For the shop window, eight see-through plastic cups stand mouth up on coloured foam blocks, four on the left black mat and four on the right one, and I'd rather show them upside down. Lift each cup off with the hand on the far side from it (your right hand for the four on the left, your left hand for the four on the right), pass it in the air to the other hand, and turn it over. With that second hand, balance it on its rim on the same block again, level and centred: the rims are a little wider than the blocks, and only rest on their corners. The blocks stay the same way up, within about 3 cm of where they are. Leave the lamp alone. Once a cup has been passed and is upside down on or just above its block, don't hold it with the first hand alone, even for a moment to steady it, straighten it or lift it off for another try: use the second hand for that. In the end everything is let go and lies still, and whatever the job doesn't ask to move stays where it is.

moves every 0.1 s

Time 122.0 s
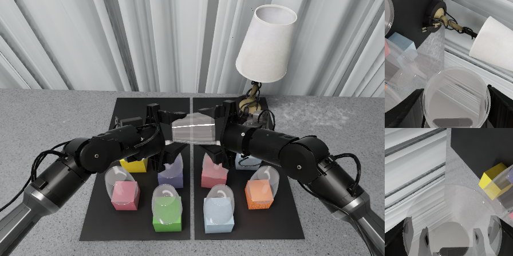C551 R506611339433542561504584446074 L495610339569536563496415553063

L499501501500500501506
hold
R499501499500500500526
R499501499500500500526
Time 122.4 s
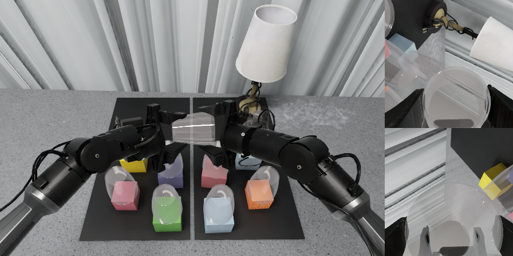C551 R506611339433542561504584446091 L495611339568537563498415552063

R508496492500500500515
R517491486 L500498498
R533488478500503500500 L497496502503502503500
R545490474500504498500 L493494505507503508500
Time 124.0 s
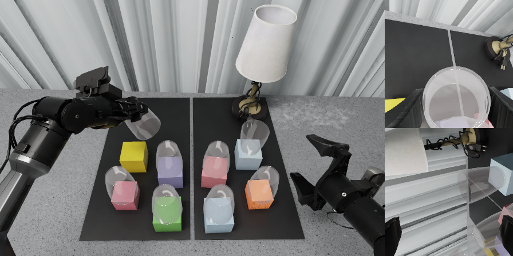C551 R561616323474530592489593466099 L463615356536565567592464485063

R502510506497501500500 L472544506508514538500
R502511506497501499500 L480548504507513533500
R502510506497501499500 L488541501506509522500
R502507504 L493531499506507514500
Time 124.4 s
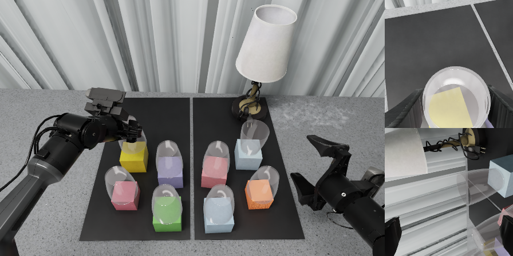C551 R562617323474531592489593466099 L457632357523573565596494473063

R501504503 L496513499506504507500
R500503502 L497500499505503504500
R500502501 L498493499505502503500
L497492498504502503500
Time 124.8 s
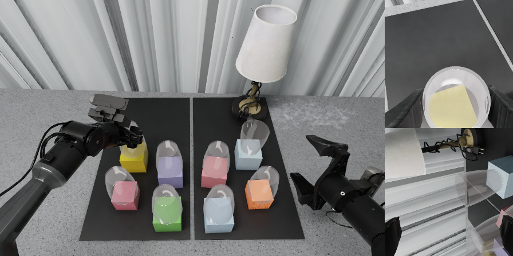C551 R562618324475532591490593465099 L457636357523572565596497471063

L497493498504502503500
L497493498504501503500
L498495499503501502500
L499497499
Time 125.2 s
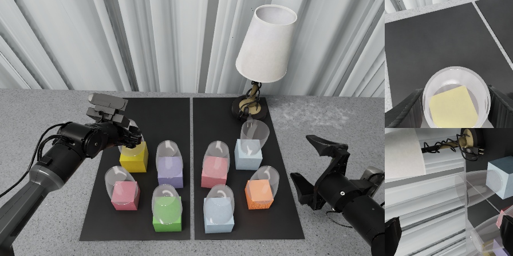C551 R562618324475532591490593465099 L456634357522571567595499470063

hold
hold
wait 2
L500504500
L499508500
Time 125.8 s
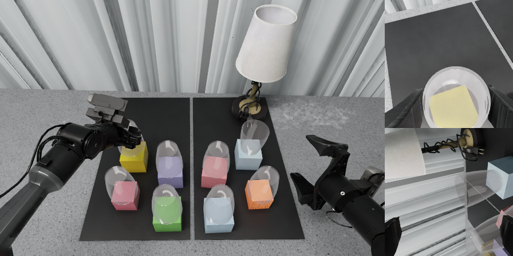C551 R562618324475532591490593465099 L456635357522571567595500469063

L499511499
L499512499
L499510500
L500508501
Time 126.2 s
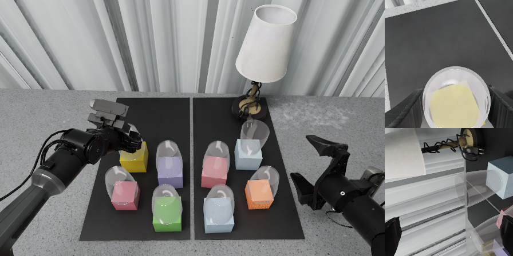C551 R562618324475532591490593465099 L456639356522571567595500469063

L500505501
L500504501
L500503500
L500502500
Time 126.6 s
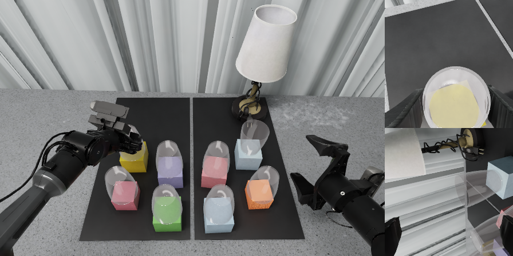C551 R562618324475532591490593465099 L456640356522570568595500469063

hold
hold
hold
L500500500499500499537
L500500500499500499537
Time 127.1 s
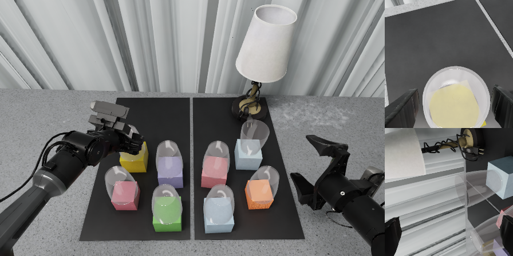C551 R562618324475532591490593465099 L456640356522570568595500469086

L499490497499500499524
L498480494499500499505
L504466492499502499500
L509457491499503499500
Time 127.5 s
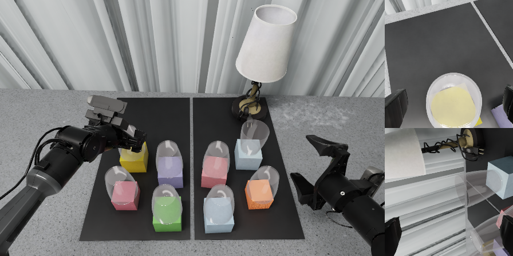C551 R562618324475532591490593465099 L456632356523570568595500468099

L531459499499509499500
L550464506499514499500
L568477511499518499500
L576489512498520500500
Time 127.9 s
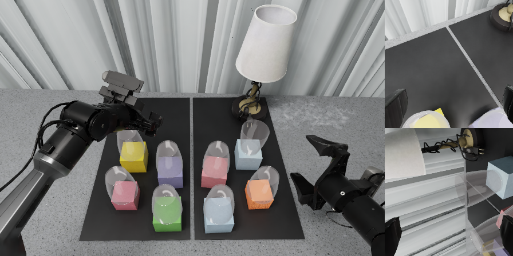C551 R562618324475532591490593465099 L472618359534567566589500454099

L580497508498521500500
L581499504499521499500
L582501497500521499500
L582502492500521498500
